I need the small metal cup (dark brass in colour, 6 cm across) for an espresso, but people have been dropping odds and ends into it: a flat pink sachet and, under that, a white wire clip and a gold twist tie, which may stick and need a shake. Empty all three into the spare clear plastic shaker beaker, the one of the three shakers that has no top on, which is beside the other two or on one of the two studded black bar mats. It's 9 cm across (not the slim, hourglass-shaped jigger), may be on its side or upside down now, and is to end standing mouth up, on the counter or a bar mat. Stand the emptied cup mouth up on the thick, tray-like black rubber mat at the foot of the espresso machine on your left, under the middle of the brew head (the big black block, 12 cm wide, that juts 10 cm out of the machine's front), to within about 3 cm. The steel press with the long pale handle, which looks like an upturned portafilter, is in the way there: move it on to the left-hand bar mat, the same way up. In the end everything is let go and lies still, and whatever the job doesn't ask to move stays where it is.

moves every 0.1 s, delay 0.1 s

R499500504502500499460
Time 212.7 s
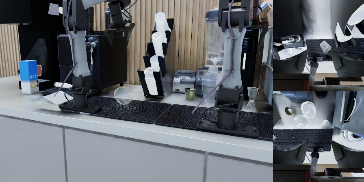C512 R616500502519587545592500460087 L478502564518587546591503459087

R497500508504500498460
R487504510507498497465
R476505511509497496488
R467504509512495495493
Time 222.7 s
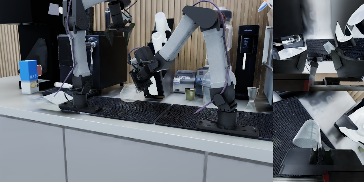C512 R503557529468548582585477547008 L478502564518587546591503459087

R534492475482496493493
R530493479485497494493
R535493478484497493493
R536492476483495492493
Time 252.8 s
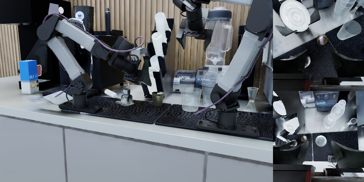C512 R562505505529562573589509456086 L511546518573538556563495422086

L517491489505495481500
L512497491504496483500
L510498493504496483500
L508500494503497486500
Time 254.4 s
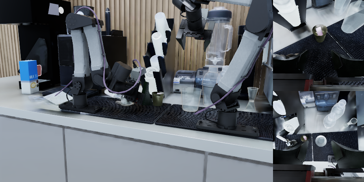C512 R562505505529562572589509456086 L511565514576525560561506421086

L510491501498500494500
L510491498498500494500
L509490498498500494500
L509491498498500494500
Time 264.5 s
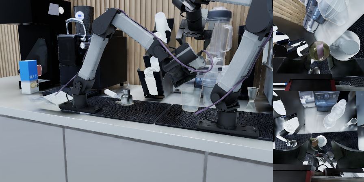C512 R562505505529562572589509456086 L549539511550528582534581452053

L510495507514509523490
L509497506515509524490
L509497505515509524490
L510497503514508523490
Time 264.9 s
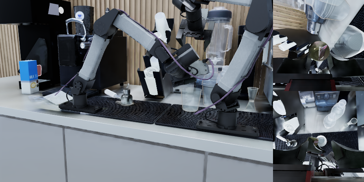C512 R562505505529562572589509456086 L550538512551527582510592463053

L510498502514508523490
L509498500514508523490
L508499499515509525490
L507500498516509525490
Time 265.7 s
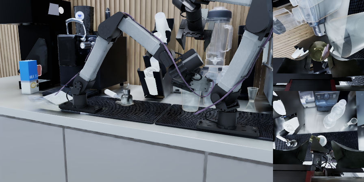C512 R562505505529562572589509456086 L554538512551528582463593491053

L507496493516509527490
L507498494517509527490
L507499494517509528490
L507501494517510528490
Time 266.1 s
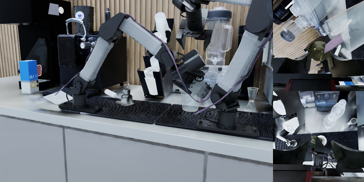C512 R562505505529562572589509456086 L556536510551528581444583507053

L508501494517510528490
L508501493517510528490
L508502493517509528490
L508504493516509527490
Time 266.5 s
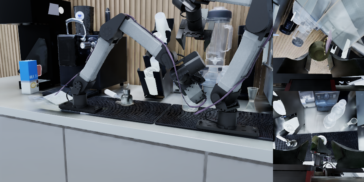C512 R562505505529562572589509456086 L558536509551528581427564524053

L508504493516509527490
L506503494516509526490
L506504494515509526490
L504505494514508523490
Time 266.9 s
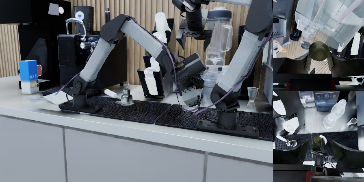C512 R562505505529562572589509456086 L560536508551528581418543537053

L503506495513507521490
L502507496511506518490
L500509497509505516490
L499509498507504512490
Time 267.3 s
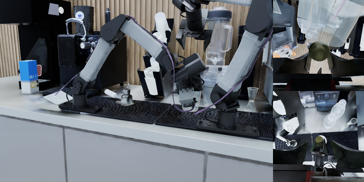C512 R562505505529562572589509456086 L561535506551528581414524546053

L498509498505503509490
L498510499503502507490
L497510499503501505490
L497510499502501505490
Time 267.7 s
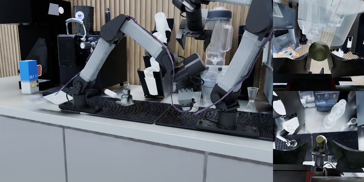C512 R562505505529562572589509456086 L561535506551528581414520548053

L497510499502501505490
L497510499502501505490
L497509500502501504490
L498507501501501503490
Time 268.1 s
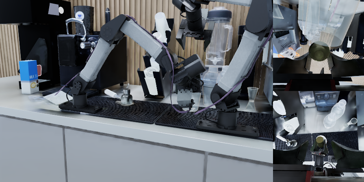C512 R562505505529562572589509456086 L561536506551529581414517548053

L500503500
L501499500
L502498500
L502498500
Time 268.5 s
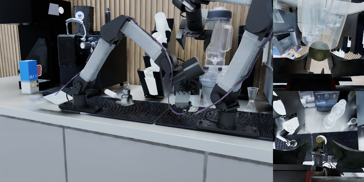C512 R562505505529562572589509456086 L560538506551529581414513549053

L502498500
L501498500
hold
hold
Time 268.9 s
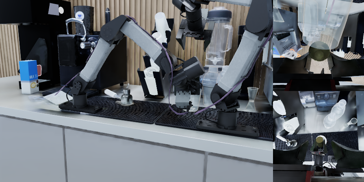C512 R562505505529562572589509456086 L560537506551529581414514549053

hold
hold
L498498501498498497490
L495496502496497494490
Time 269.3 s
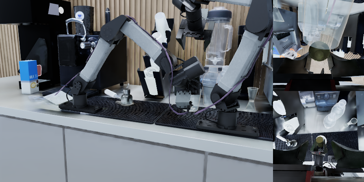C512 R562505505529562572589509456086 L561537506551529581414515549053

L494489501493495489490
L493482501490494486490
L491474501488494481490
L491468500487494477490
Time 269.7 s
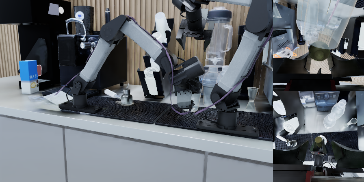C512 R562505505529562572589509456086 L559537507550529581414525544053

L482468503486494475490
L474465506486494473490
L463468511486494474490
L458475514487494475490
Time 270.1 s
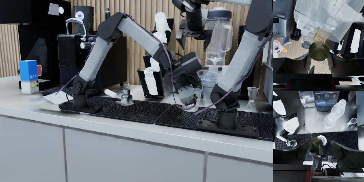C512 R562505505529562572589509456086 L555533508551529581418545536053

L457482515487494475490
L457485515488495475490
L457485515488495475490
L458484515488495475490
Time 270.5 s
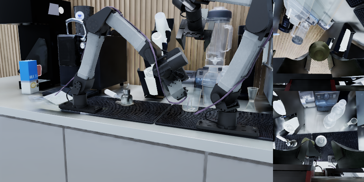C512 R562505505529562572589509456086 L541532513552528581425561527053

L459484515487494474490
L458486515487494475490
L457488516488494476490
L457490517488494477490
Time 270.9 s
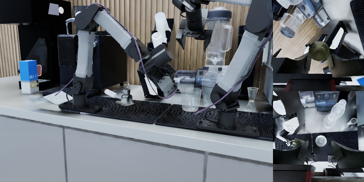C512 R562505505529562572589509456086 L527530518553527580437576517053

L457490517488495477490
L458491517488494477490
L458492518487494478490
L459494518487494479490
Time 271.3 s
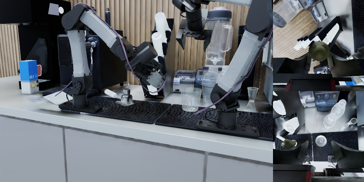C512 R562505505529562572589509456086 L514529523554526580450587506053

L458497519487495481490
L457500520487495484490
L459504522486496486490
L461507522486496487490
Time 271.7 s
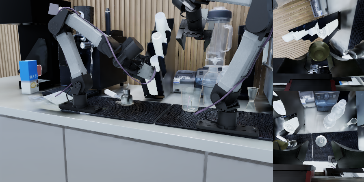C512 R562505505529562572589509456086 L501528529556524579469595493053

L463511523485497488490
L466513523484498489490
L469515523483499488490
L472516521482500488490
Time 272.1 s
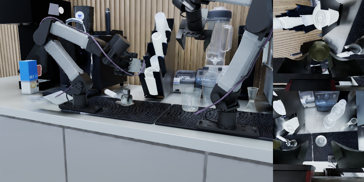C512 R562505505529562572589509456086 L489529537555526579485596479053

L475517519483501489490
L478516518484502489490
L482515515486502490490
L486515512488504491490
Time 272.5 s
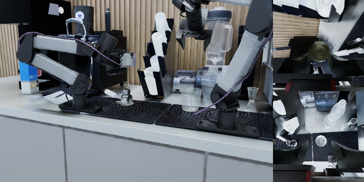C512 R562505505529562572589509456086 L478531546554529579504593464053

L491514508489505492490
L492511506490506491490
L495509504492507491490
L497508503493507490490
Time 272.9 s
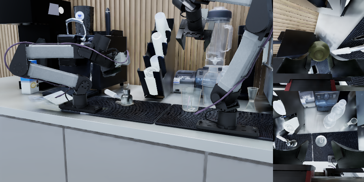C512 R562505505529562572589509456086 L470535553551531580516588455053

L499507502494507490490
L500505502494507490490
L500502502495507489490
L500501502496507488490
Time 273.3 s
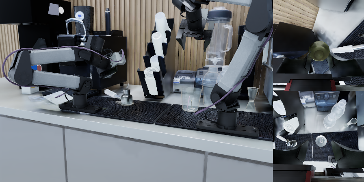C512 R562505505529562572589509456086 L465538556550533580523585452053

L502500501497507488490
L503500501498508488490
L503498502499508488490
L501495503500507487490
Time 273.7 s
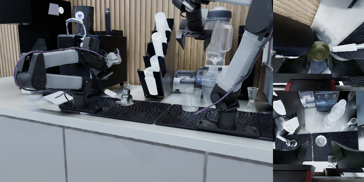C512 R562505505529562572589509456086 L459541559548534581532579448053

L502492504502508487490
L503490505503508487490
L502490507504508487490
L501490508505508488490
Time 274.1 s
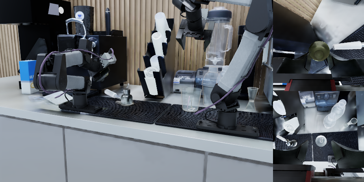C512 R562505505529562572589509456086 L453543561547533582542573446053

L498489509506508488490
L496488509507508488490
L493487509508508487490
L491487509508508487490
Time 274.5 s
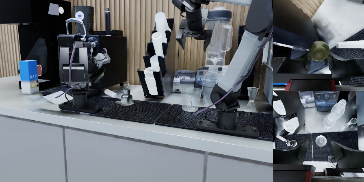C512 R562505505529562572589509456086 L446546565546531583553566446053

L487487510509507487490
L483488510509507487490
L479490509509505486490
L476492509508504486490
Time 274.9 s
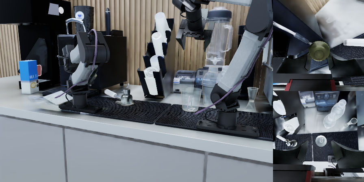C512 R562505505529562572589509456086 L436549568545526586566555449053

L486488507509505490490
L484487509508505489490
L479486512507503487490
L470486516505501483490
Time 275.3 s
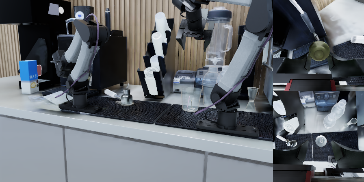C512 R562505505529562572589509456086 L426554570544521587577541452053

L466486520504501480490
L465482522505502481490
L466480521506503483490
L478478515507504489490
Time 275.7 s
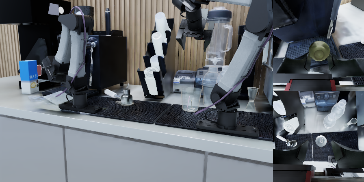C512 R562505505529562572589509456086 L416558574542517589587520455053

L482481511506505489490
L485483508505505489490
L484486508504505489490
L486486506504504491490
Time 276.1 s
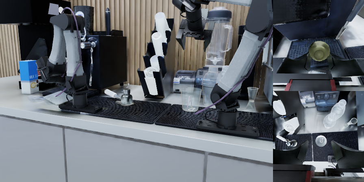C512 R562505505529562572589509456086 L407558578542512590590509457053

L489486504504505492490
L490487503504505493490
L492487502504505494490
L495489501504505494490
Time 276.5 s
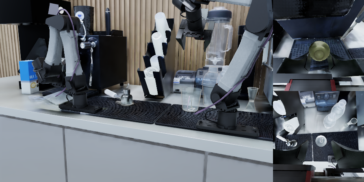C512 R562505505529562572589509456086 L403557580541510590591506458053

L496490500503505494490
L494490501504504494490
L493488501504504495490
L497489500504505496490
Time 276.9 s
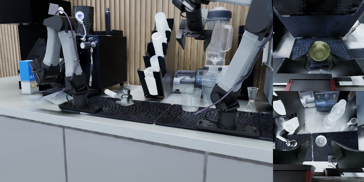C512 R562505505529562572589509456086 L401558580541509591591501459053

L499487500504505497490
L500487500504505498490
L502488499504505497490
L502488499504505498490
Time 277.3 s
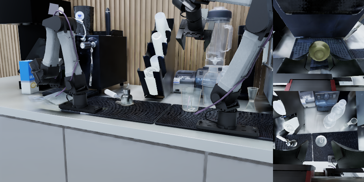C512 R562505505529562572589509456086 L400558581541509591591501459053

L502489499504505498490
L502490499503505498490
L502493499503504499490
L503496499501503498490
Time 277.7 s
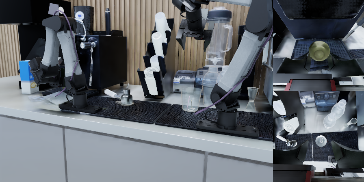C512 R562505505529562572589509456086 L400556581543506590590501457053

L503500498
L502501499
hold
hold
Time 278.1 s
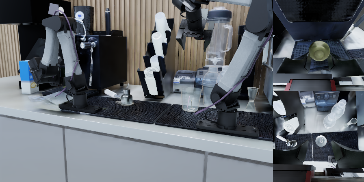C512 R562505505529562572589509456086 L401555580545504589589500455053

hold
hold
hold
hold
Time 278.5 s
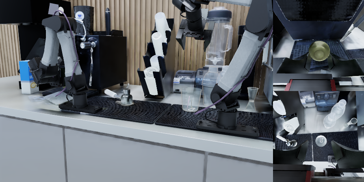C512 R562505505529562572589509456086 L401555580546505589589499454053

L496496504502498503490
L493492507503498505490
L497493513502497504490
L502497518501496502490
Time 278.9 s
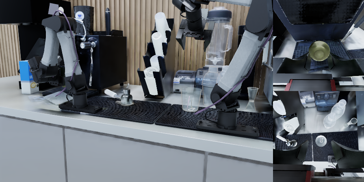C512 R562505505529562572589509456086 L400553581545504589589502455053

L509503524500496500490
L516506527499497499490
L512504519499496499490
L510504516500496500490
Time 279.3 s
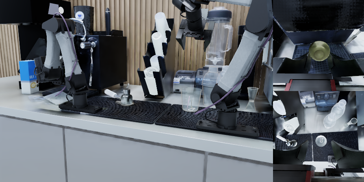C512 R562505505529562572589509456086 L403554588546504588588502453053

L509506514501497501490
L508509512
L507511508
L502510505501497501490
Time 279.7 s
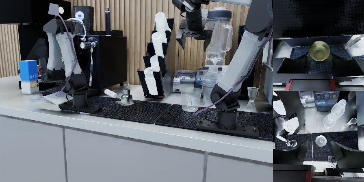C512 R562505505529562572589509456086 L406556591547504588588502453053

L501511503500496501490
L501508502500497501490
L501507502500497501490
L502508502500497500490
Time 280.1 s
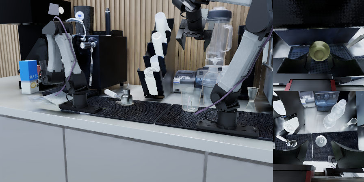C512 R562505505529562572589509456086 L406559592547505588588501453053

L502511502500497500490
L502510502500497500490
L502506502500497500490
L502503502500497500490
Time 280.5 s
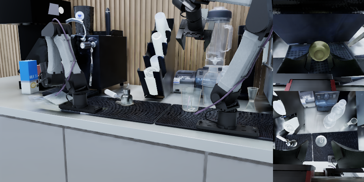C512 R562505505529562572589509456086 L406561592547505588588500453053

L502503502500497500490
L502503502500497500490
L502503502500497500490
L502503502500497500490
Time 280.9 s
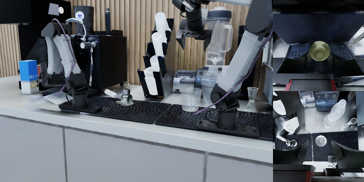C512 R562505505529562572589509456086 L406561592547504588588500453053

L503503501
L503503500
L502503499
L502503499
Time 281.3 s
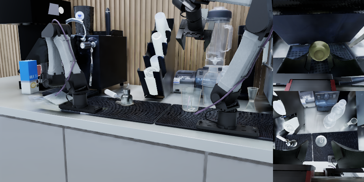C512 R562505505529562572589509456086 L406561592545504589589502455053

L502503499
L502503499
L502503499
L502503499
L502503499
L502503499
L502502499
L502502499
L502502499
L502502499
L502502499498500499534
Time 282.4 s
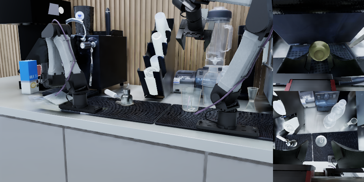C512 R562505505529562572589509456086 L406561592545504589589502455053

L501502499499500499534
L501502499499500500531
L495496501502499502500
L493494502503499503500
